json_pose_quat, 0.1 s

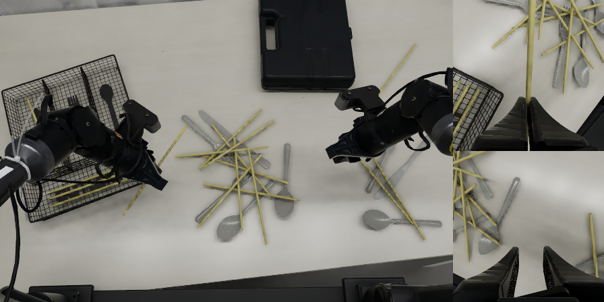R 276 -247 116, 1 29 -96, 34 -90 -27, 25. L 247 118 119, 1 -40 -92, -64 -71 30, 4. Camera -2 0 849, 37 -3 -93, -3 -100 2
{"right": {"position": [0.276, -0.247, 0.116], "rotation": [0.145, -0.974, -0.169, -0.033], "gripper": 0.025}, "left": {"position": [0.247, 0.118, 0.119], "rotation": [0.188, 0.921, -0.334, 0.074], "gripper": 0.004}}

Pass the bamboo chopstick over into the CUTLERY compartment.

{"right": {"position": [0.276, -0.294, 0.111], "rotation": [0.067, -0.973, -0.219, -0.021], "gripper": 0.026}, "left": {"position": [0.247, 0.163, 0.111], "rotation": [0.122, 0.902, -0.410, 0.057], "gripper": 0.000}}
